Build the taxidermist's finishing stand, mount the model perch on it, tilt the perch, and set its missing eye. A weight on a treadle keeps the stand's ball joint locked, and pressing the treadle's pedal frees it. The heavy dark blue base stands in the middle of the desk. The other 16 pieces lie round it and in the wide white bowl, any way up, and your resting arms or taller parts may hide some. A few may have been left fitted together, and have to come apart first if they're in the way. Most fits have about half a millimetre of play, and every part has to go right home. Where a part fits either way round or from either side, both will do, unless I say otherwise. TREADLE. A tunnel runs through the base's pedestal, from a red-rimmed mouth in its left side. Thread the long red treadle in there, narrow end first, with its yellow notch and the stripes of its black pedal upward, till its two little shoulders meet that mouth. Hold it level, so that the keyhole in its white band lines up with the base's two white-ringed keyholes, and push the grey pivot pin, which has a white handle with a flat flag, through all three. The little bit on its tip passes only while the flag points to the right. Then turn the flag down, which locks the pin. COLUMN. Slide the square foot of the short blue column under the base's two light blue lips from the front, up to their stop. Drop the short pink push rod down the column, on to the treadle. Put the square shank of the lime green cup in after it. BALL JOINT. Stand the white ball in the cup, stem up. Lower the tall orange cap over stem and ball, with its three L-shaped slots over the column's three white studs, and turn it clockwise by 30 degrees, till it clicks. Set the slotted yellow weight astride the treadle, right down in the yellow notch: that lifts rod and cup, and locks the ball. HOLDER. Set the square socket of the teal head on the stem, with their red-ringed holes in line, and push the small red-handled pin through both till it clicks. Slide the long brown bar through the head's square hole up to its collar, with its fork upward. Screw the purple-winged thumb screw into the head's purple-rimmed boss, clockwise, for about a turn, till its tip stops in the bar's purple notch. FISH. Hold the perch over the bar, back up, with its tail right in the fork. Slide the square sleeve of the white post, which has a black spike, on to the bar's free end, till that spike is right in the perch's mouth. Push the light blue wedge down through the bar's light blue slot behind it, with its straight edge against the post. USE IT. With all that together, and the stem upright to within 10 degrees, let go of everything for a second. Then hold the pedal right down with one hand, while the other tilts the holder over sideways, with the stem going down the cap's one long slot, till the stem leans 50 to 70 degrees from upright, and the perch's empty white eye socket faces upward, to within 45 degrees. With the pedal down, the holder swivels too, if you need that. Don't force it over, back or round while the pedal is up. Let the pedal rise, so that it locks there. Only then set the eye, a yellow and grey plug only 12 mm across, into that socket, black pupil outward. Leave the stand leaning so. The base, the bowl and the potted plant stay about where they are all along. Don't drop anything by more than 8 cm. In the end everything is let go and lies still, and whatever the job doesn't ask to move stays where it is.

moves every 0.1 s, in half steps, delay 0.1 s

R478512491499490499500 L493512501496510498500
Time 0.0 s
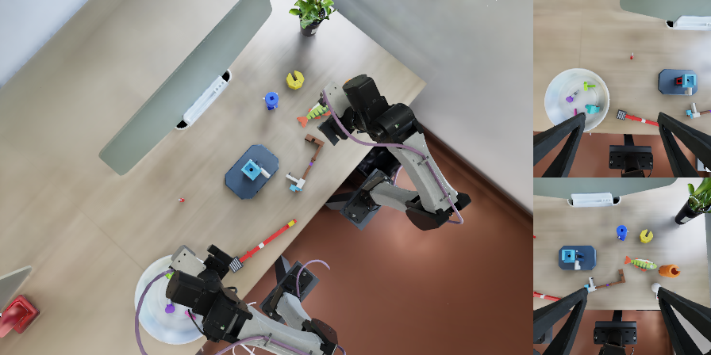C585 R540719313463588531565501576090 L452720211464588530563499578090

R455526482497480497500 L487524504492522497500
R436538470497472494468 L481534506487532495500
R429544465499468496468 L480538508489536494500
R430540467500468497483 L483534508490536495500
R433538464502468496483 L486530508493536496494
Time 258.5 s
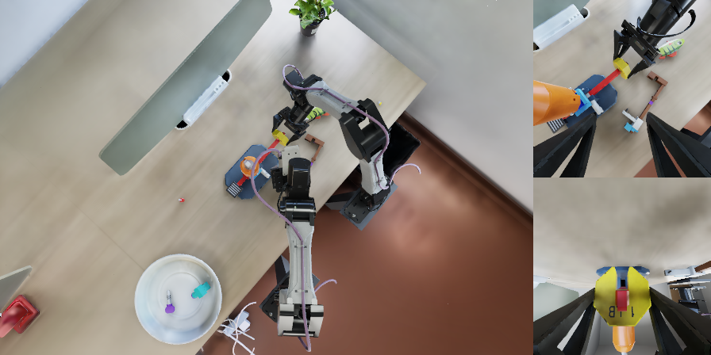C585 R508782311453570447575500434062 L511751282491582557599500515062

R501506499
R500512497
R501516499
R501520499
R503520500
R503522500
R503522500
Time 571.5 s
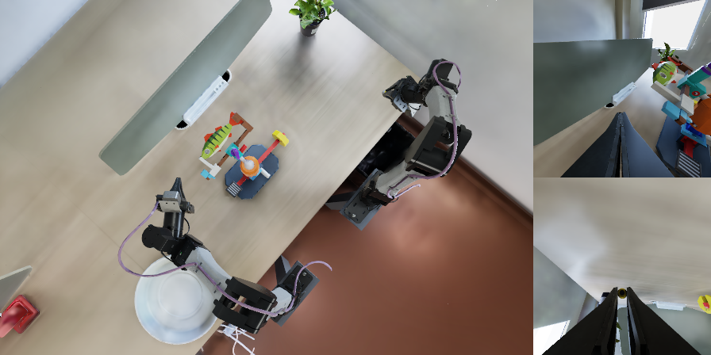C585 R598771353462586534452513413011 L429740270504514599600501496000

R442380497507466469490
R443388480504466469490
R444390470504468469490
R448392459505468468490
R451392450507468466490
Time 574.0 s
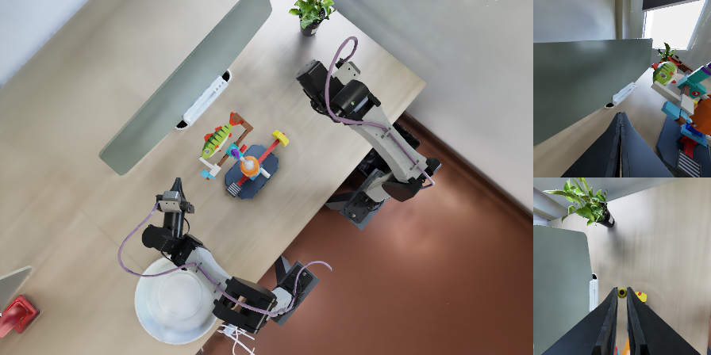C585 R529715331498583556576537447011 L429740270504514599600501496000

R422496496527484483490
R422494493529484481490
R420492490530484483490
R417492484530484483490
R420494482530486485490
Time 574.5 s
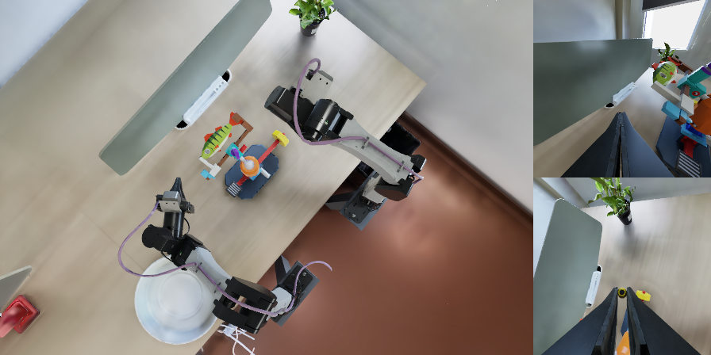C585 R515714325496576565586535464011 L429740270504514599600501496000

R422492478532484487490
R445496491526492490490
R442494488526492492490
R435494484529490492490
R420494470530484491490
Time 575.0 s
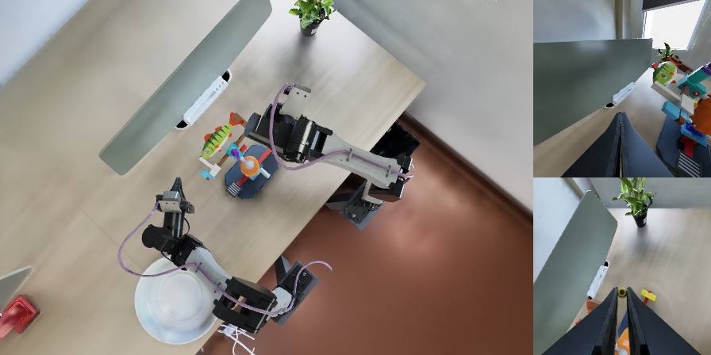C585 R504712318492568573592533480011 L429740270504514599600501496000

R434498479524488494490
R436500481526490495490
R433500478528490495490
R420502468531486495490
R430506472526488495490
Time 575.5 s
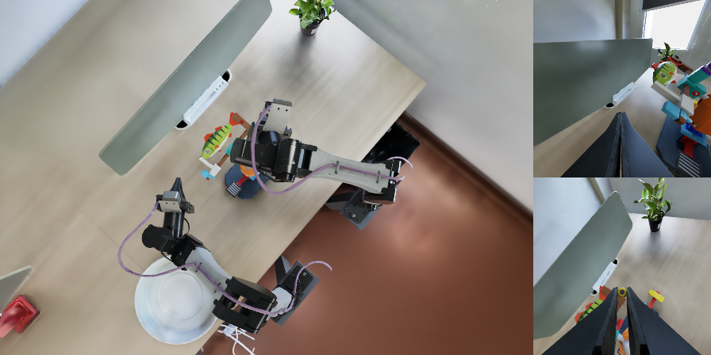C585 R491710308483558580595531498011 L429740270504514599600501496000

R430508475527490497490
R430506475530490500490
R418510465534486498490
R432516471527488497490
R427524475528490495490
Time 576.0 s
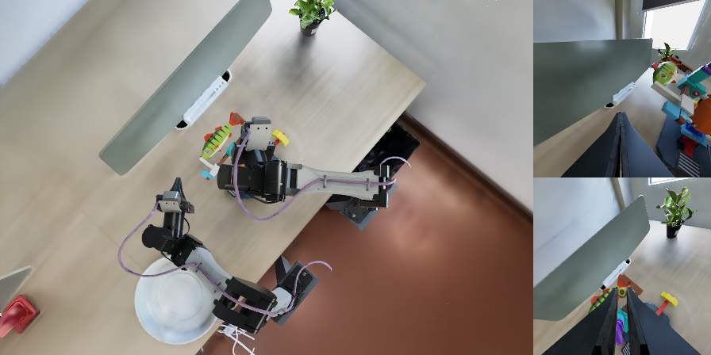C585 R479710299472547584594530515011 L429740270504514599600501496000

R424528478530490497490
R422528475531490495490
R412540467534488495490
R409544470538488497490
R428540482531492498490
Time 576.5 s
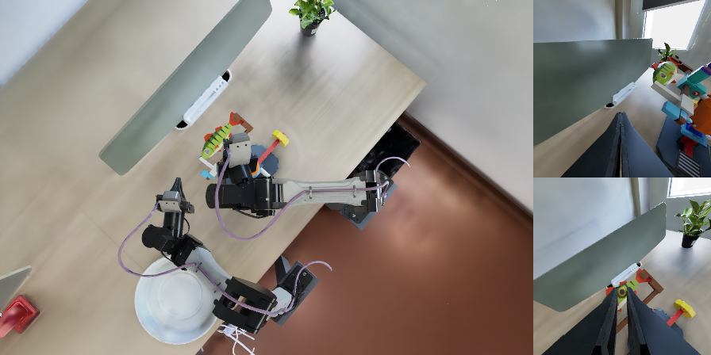C585 R468713293465536586593524528011 L429740270504514599600501496000

R434540482531494501490
R441534481530496505490
R451534483525500504490
R457540486520502503490
R466542493515504505490
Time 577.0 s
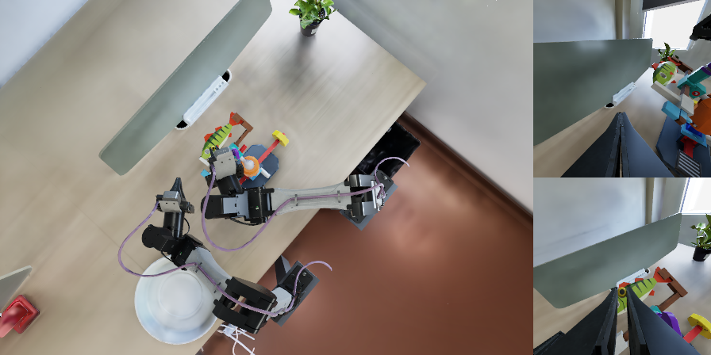C585 R459719289459524588591516538011 L429740270504514599600501496000

R476548498514504503490
R480548499511504503490
R483544499508504503490
R486542502506504503490
R489542502503504503490
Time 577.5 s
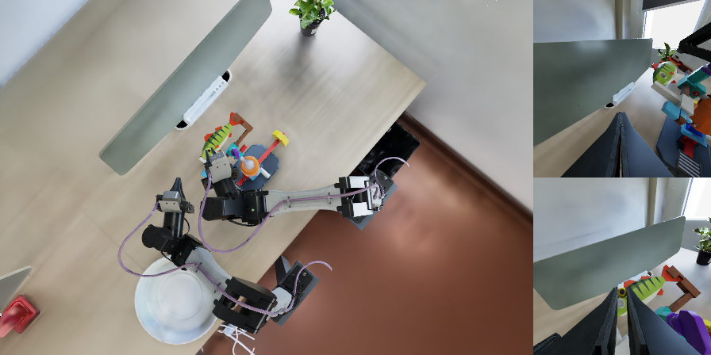C585 R456723289458518589591514540011 L429740270504514599600501496000

R490546504
R490550507
R491548508
R493544507
R493538507
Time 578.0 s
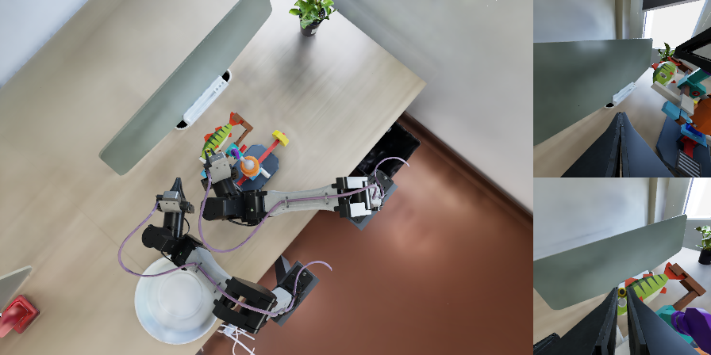C585 R455726289458517589591514540011 L429740270504514599600501496000

R494536505
R496536507
R496536507
R497532506
R497518503
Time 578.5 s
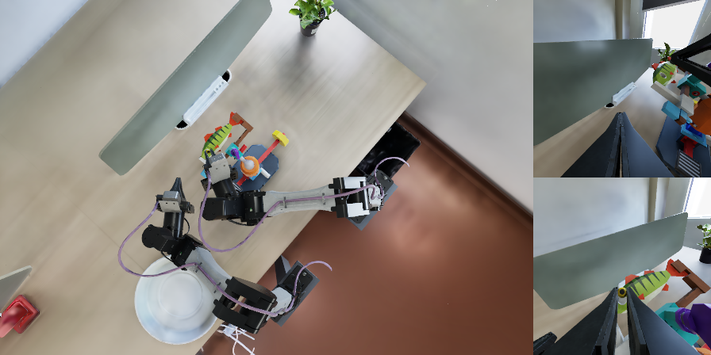C585 R454729289458517589591514540011 L429740270504514599600501496000

hold
R501494501
R501494501
R501496501
hold
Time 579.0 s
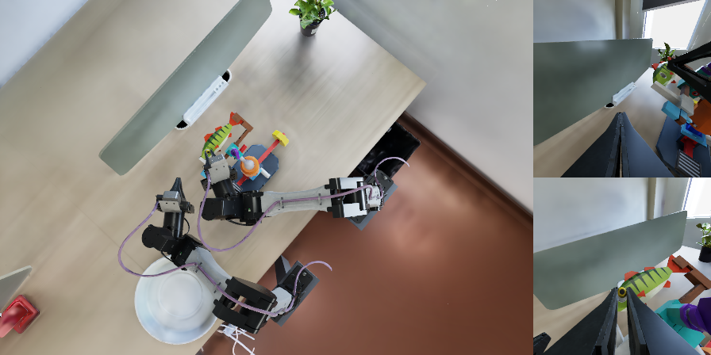C585 R454730289459517590591514539011 L429740270504514599600501496000

hold
R499502499496500498490
R497506500493498498490
R496508498490498495490
R492510500487496495490
R489510500489496497490
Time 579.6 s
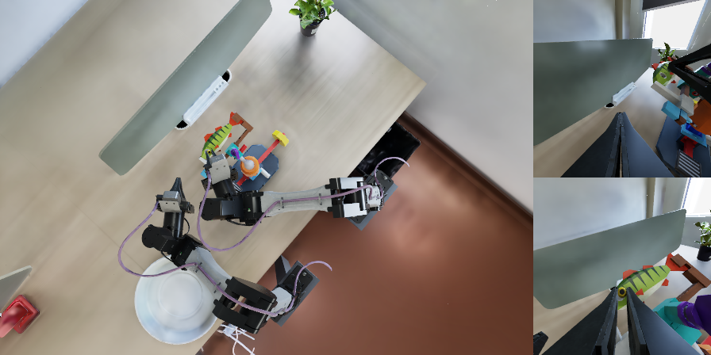C585 R454731289460518590592514538011 L429740270504514599600501496000

R490518501492496497490
R490522504493496496490
R490520504494496497490
R491516505494496497490
R491512503496496498490
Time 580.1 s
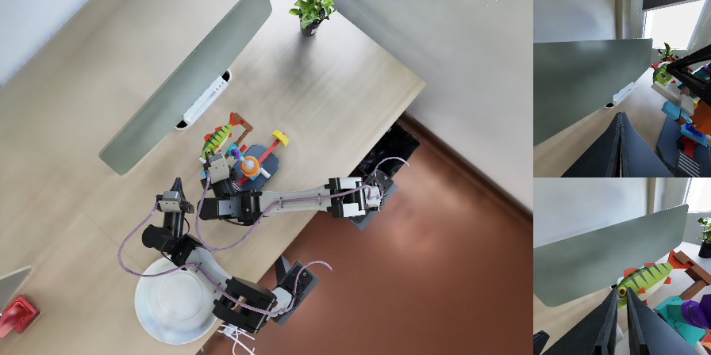C585 R454732289460521589591514538011 L429740270504514599600501496000

R491510503
R491510503
R491510503
R493510501
R496506501
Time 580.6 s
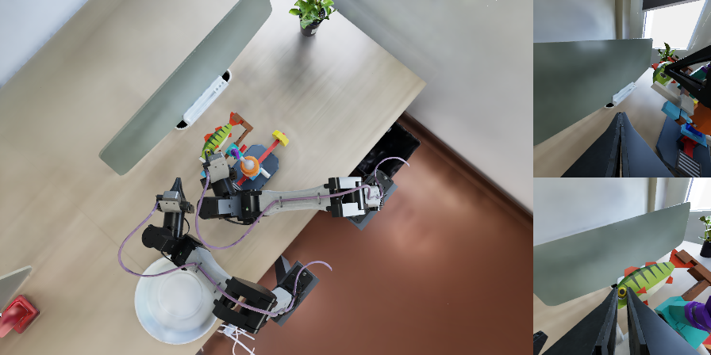C585 R453733289459522589591514538011 L429740270504514599600501496000

hold
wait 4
R500500503
R500502503
R498504504
R498506504499500499490
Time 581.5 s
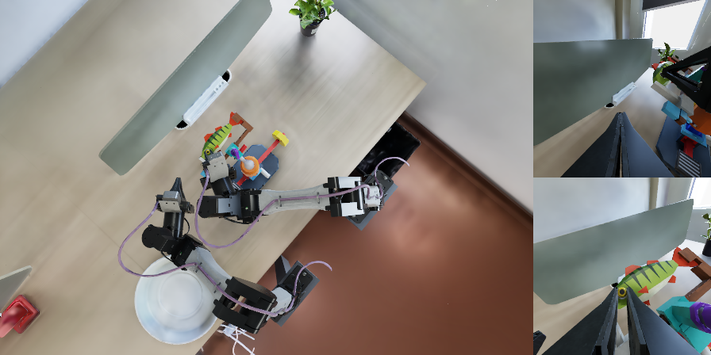C585 R453734290459523588591514539011 L429740270504514599600501496000

R497508503
R497506500
R497506500
R499504501
hold
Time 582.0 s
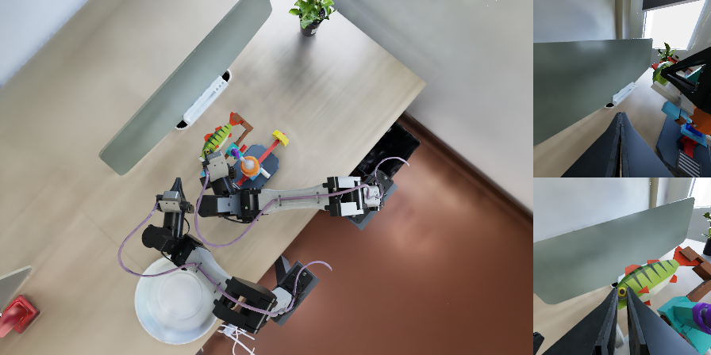C585 R453735290459524588591515539011 L429740270504514599600501496000

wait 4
R500500497
R500500494
R500502494
R500502497
R500504497
